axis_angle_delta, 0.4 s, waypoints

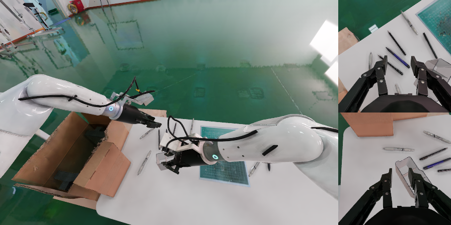R 392 151 174, 5 67 -74, 100 -8 -1, 34. L 553 243 201, 45 -32 -84, -55 -84 2, 49. Camera 215 21 707, 61 26 -75, 25 -96 -12

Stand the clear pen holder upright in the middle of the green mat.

right position: 0.0 0.7 -0.7; rotation: -0.97 -0.24 0.05 1.0; gripper: 3.4
left position: 0.4 0.6 -0.8; rotation: 0.62 0.45 0.64 2.1; gripper: 5.0
